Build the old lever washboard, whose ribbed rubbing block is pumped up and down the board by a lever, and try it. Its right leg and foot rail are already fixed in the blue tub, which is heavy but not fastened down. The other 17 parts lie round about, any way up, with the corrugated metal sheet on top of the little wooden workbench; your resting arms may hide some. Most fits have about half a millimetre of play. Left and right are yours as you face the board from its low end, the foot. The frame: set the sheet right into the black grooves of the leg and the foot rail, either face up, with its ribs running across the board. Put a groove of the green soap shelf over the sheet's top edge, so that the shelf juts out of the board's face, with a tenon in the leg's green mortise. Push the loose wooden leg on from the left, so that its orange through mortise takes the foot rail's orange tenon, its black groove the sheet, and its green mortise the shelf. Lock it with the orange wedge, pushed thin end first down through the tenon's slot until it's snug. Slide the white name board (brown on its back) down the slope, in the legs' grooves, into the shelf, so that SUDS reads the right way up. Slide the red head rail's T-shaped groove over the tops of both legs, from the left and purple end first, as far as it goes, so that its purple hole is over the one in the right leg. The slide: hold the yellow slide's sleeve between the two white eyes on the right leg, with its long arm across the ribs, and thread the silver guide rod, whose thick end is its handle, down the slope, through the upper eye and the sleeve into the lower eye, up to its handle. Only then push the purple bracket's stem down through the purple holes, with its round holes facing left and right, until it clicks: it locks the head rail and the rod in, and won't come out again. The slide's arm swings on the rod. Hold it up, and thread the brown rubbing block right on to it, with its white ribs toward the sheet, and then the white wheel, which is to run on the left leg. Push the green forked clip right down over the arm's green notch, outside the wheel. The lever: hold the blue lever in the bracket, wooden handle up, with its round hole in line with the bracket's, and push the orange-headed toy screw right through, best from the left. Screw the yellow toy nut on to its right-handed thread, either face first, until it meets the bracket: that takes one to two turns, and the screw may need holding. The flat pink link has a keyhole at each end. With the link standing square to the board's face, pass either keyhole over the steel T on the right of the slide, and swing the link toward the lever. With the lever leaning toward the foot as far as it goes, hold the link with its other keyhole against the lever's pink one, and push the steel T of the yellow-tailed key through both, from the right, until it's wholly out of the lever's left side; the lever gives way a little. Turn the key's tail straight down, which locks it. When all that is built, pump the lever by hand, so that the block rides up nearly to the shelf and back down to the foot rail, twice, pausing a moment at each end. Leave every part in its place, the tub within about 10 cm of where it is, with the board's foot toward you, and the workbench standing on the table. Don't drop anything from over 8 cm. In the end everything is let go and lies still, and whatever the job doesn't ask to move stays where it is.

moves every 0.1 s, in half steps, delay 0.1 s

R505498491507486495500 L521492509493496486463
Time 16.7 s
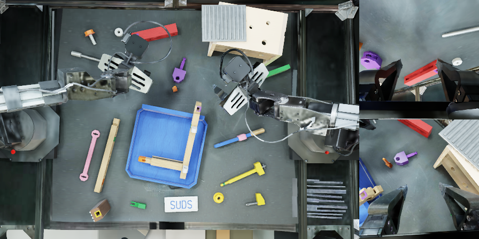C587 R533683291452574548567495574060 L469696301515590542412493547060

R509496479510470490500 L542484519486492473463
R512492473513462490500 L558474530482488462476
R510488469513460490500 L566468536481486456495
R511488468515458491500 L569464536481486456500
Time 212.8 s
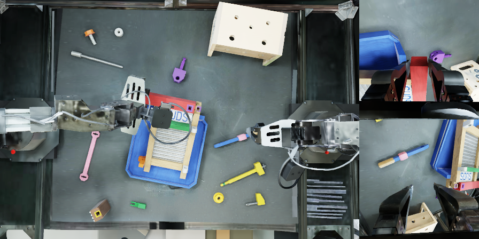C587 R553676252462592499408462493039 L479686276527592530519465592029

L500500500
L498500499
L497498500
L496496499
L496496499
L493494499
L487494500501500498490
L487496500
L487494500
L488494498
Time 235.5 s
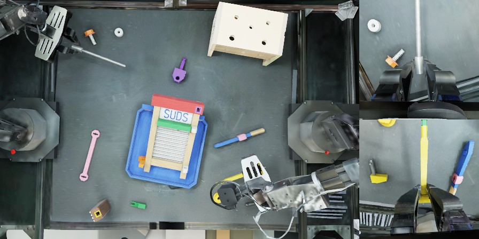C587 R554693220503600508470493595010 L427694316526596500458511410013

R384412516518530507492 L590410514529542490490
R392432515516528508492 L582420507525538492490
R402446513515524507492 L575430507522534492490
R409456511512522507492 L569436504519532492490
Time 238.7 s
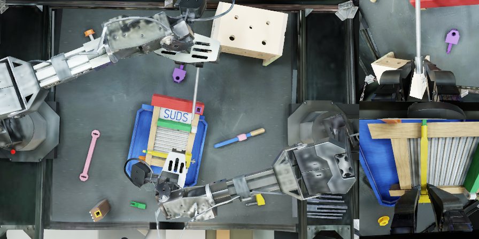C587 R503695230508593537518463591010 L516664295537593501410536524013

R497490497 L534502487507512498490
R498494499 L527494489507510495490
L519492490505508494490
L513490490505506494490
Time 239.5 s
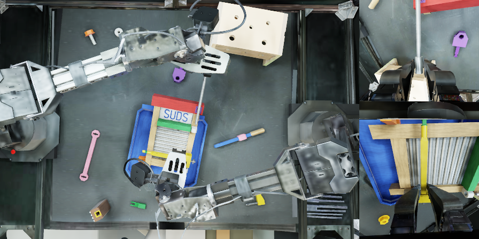C587 R503694230507593536518463591010 L521669291536593501411534530013

L504494493
L505484497
L504482498
L503480500
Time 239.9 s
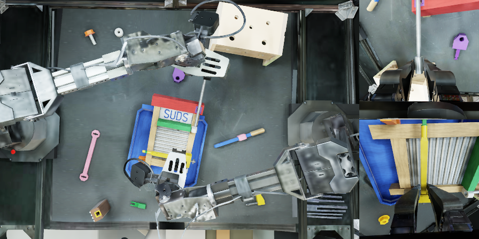C587 R503694230507593536519463591010 L521671290536593501411534531013

L504478501
L503480500
L503482500
L503480500
L503480500
L501486498
L500490500
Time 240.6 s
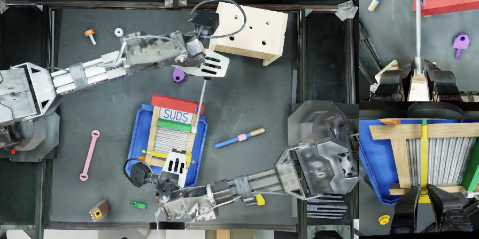C587 R503694230507593536519463591010 L521670290537593501412535531013

L500492500
hold
hold
hold
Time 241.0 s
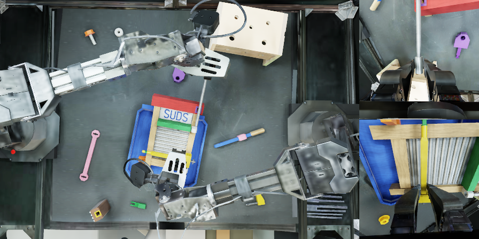C587 R503694230507593536519463591010 L521669290538593501412535531013

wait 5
R499506494
R501508493
R501508493
R501508493
R501506493
R502506494
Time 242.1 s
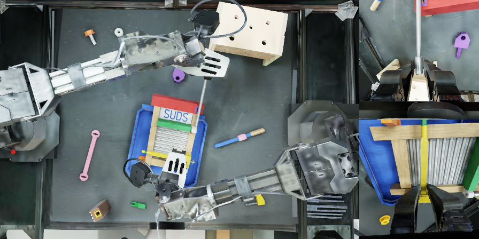C587 R502694230506593536519463591010 L521669290538593501412535531013

R502506494
R501508496
R501508498
R501506498
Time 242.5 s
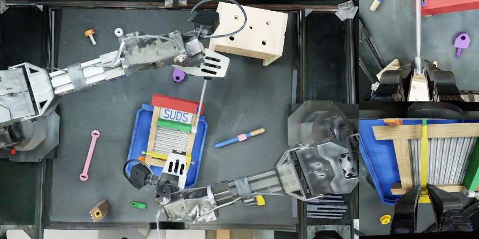C587 R502694229506593536519463591010 L521669290538593501412535531013

R503506500
R500506500
R502506501
hold
hold
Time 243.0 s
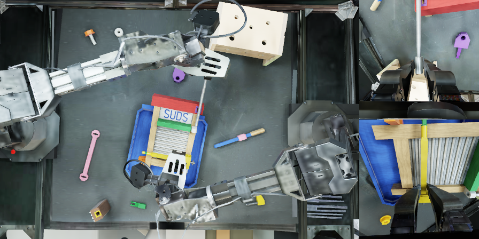C587 R502694229507593536519463591010 L521669290538593501412535531013

hold
hold
R501502498500500497492
R501506498499502494492
R501504498
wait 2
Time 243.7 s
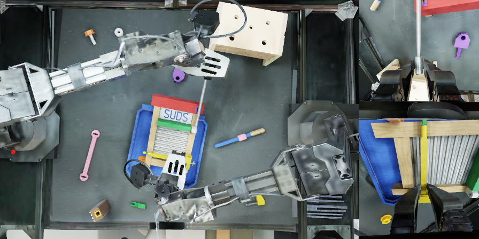C587 R503695229509593536519463591010 L521669290538593501412535531013

R496498502
R497498503
hold
hold
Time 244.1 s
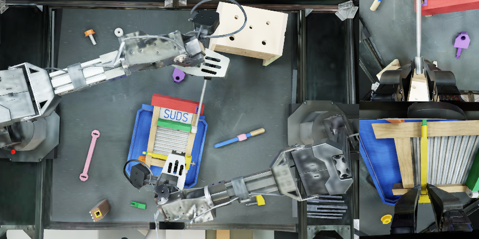C587 R503695229509593536519463591010 L521669290538593501412535531013

hold
L498500496502502501490
L496502492
L498500490
L499500492
L499500494
hold
